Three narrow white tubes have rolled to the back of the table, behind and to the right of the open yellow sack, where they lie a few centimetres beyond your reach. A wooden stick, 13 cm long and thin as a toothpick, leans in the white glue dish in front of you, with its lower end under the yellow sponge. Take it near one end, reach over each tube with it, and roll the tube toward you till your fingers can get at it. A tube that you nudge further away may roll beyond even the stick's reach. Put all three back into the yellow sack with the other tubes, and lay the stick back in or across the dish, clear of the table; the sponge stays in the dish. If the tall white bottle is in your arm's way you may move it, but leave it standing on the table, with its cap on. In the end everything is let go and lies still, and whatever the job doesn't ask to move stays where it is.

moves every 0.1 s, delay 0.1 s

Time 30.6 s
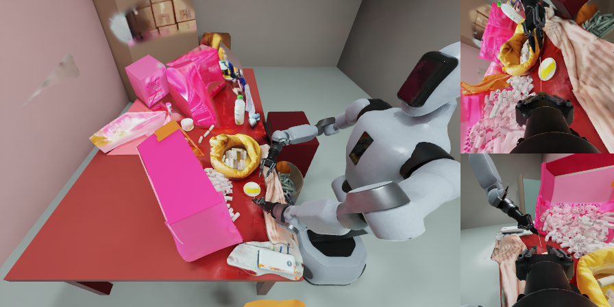C544 R546710408454529416412500548030e666683494 L530719380452559565563575479000e587594295

L496498503506505503500
L497499501503502502500
L498500499
hold
hold
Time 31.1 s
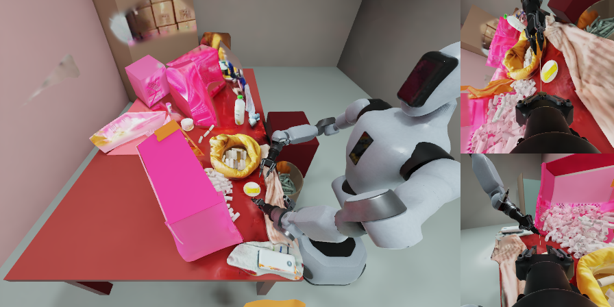C544 R546710408454529416412500548030e666683493 L529718381454553571559578481000e587598292

hold
R497502494
R495503488
R495503487
R496503490
R497502494
R497502496
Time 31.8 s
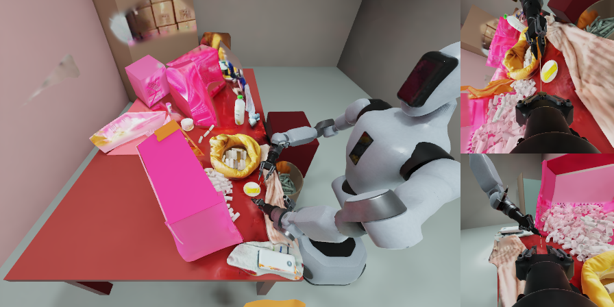C544 R544712403454529416412500548030e664685491 L529718381454553571559578481000e587598292

R496502496
R496502495
R497502495
R497503496
R497502497
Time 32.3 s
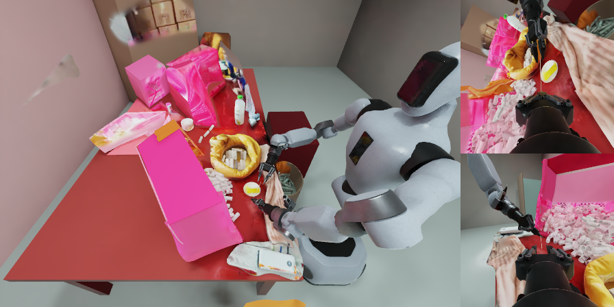C544 R543712401454529416412500548030e663686490 L529718381454553571559578481000e587598292

R498501499500499500470
R498501500500499500470
R499501501500500500480
hold
hold
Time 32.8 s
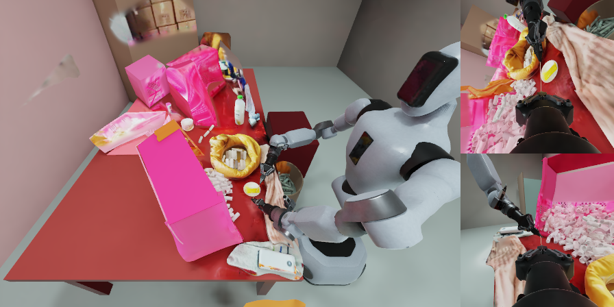C544 R542713400455529416412500547001e662686489 L529718381454553571559578481000e587598292

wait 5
L500500500500500500530
L500500500500500500530
L500500500500500500524
L500500500500500500507
hold
hold
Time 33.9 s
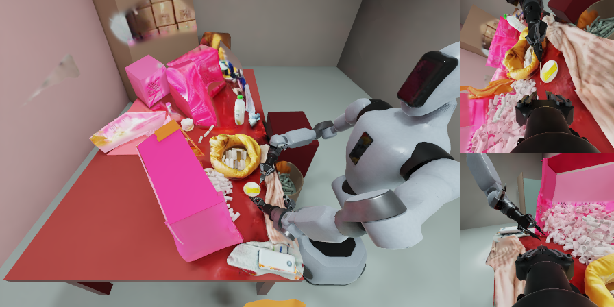C544 R542713401455529416412500547001e662686490 L529718381454553571559578481029e588597291

hold
L506493491
L512486481
R496496508501502499499 L515479475
R492492517501505498499 L516476476
R491489520500506499499 L515477479
R490488523500507498499 L515478480e527484474
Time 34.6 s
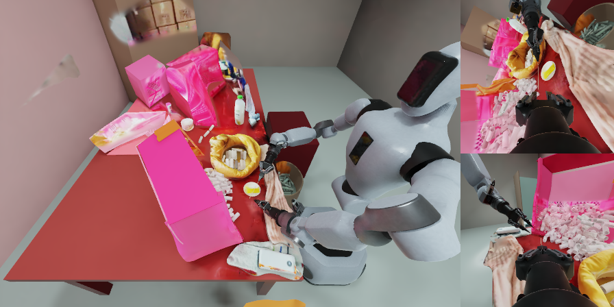C544 R540711405452530418414501551001e663685491 L534710371454553571559578481029e594591284

R488487527501508497499 L516478480e530485473
R486484530501509498499 L509485487
R487484530501509498499 L503494497
R487485530501509498499 L502499501
R486484530501509498499
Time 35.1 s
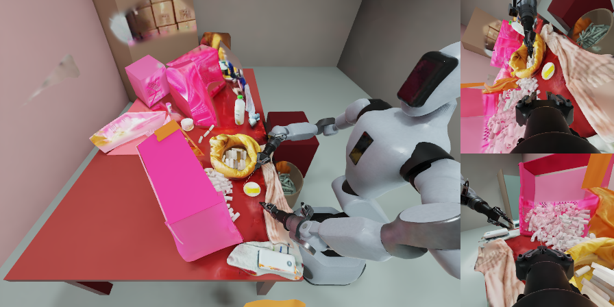C544 R533705421440534428424504565001e665683494 L538704365454553571559578481029e603586276

R487484530501509497499
R487484530501509498499
R486484530500509498499
R487485530500509497499
R486484531501509498499
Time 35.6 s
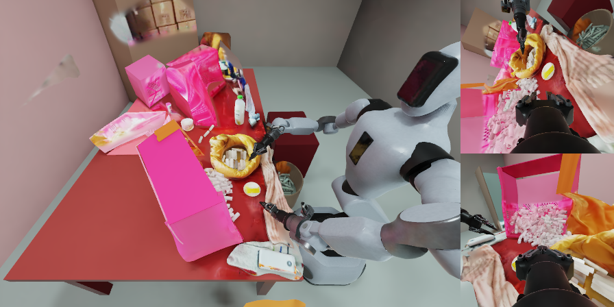C544 R527699436431539439436508577001e666680496 L539704365454553571559578481029e603586276

R485482530501509499499e496488513
R486482530501509498499e495485516
R487484530502508497499
R486483529501508498499
R485483530501509498499
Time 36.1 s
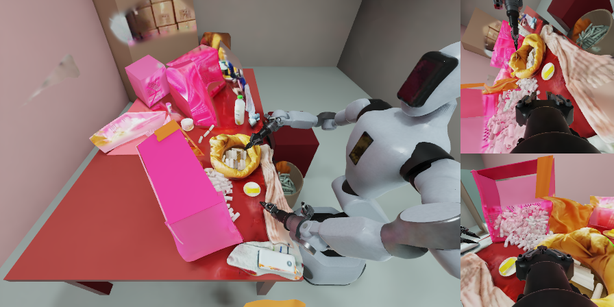C544 R520691452424543451449509586001e664676501 L539704365454553571559578481029e603586276

R485484531501509498499e493483515
R485483531500509498499e493478520
R486485532501509497499
R487487530501509497499
R486486531502509498499
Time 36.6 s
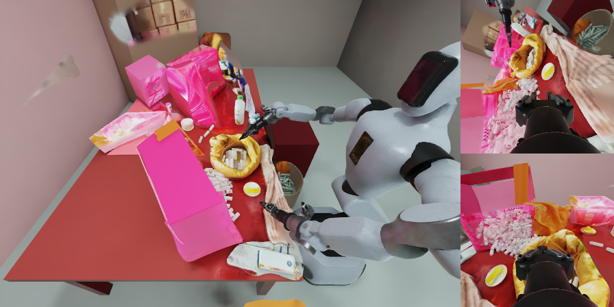C544 R513684468419547465465510593001e660667508 L539704365454553571559578481029e603586276

R486488531502509497499e491467521
R486489531501509497499e490467519
R486489531501509497499
R486494530501509497499
R486495530501509498499
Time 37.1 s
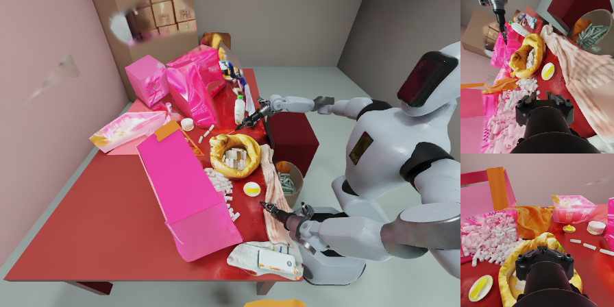C544 R507679482418552478480510597001e656656515 L539704365454553571559578481029e603586276

R487501530501509497499e490484507
R487505529501508497499e489486505
R487510530502508497499
R487515530501509497499
R487516529500509498499
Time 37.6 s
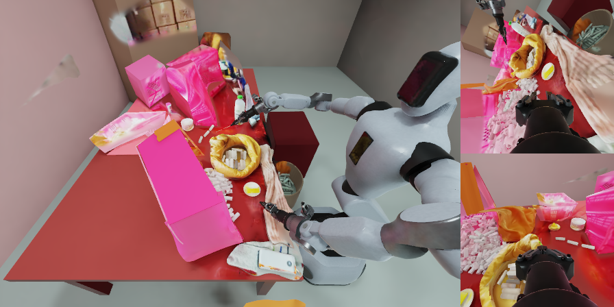C544 R500683499418557493498509600001e650651517 L539704365454553571559578481029e603586276

R487516530500509498499e487495500
R487517530501509497499e486492501
R487516531502508497499
R486516529500508497499
R486517530500509497499
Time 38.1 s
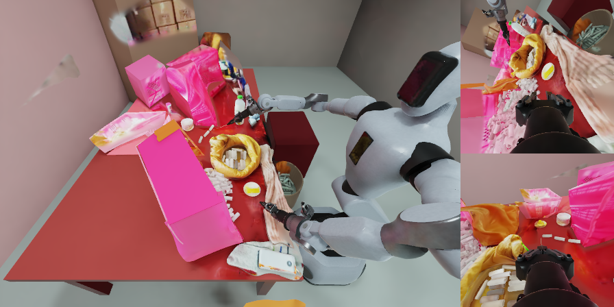C544 R493692513421561506513508599001e643651515 L539704365454553571559578481029e603586276

R487516530501509498499e482496497
R487517529501509497499e482492498
R488517531501509497499
R486516530500509498499
R487517530501509497499
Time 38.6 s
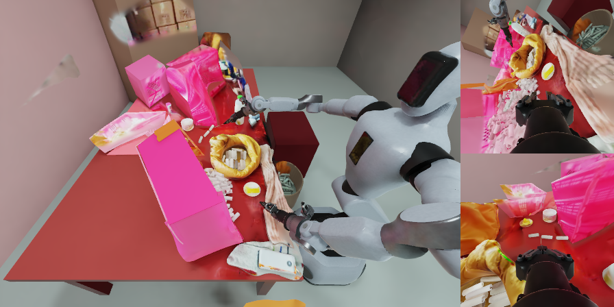C544 R488699527425564517527506596001e634652512 L539704365454553571559578481029e603586276

R487516530501509497499e475495492
R487516530501509497499e474492492
R488516532501509497499
R492510518500506499499
R493508516500505499499
